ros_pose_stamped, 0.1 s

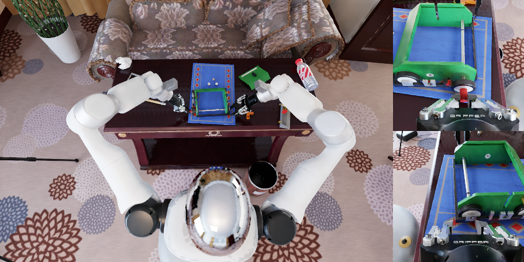R 575 -109 25, -5 67 -74, 100 8 1, 41. L 559 115 30, 7 -56 -83, -99 -14 1, 14. Camera -84 43 1054, 46 2 -89, 6 -100 1
right_pose: {position: {x: 0.5754, y: -0.1094, z: 0.0247}, orientation: {x: -0.633, y: -0.686, z: -0.244, w: 0.261}}
right_gripper: {position: 0.0412}
left_pose: {position: {x: 0.5586, y: 0.1149, z: 0.0298}, orientation: {x: 0.722, y: -0.627, z: 0.217, w: 0.197}}
left_gripper: {position: 0.0137}

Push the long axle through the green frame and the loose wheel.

right_pose: {position: {x: 0.5749, y: -0.1092, z: 0.0246}, orientation: {x: -0.634, y: -0.686, z: -0.244, w: 0.262}}
right_gripper: {position: 0.0396}
left_pose: {position: {x: 0.5593, y: 0.1083, z: 0.0298}, orientation: {x: 0.720, y: -0.629, z: 0.218, w: 0.196}}
left_gripper: {position: 0.0000}
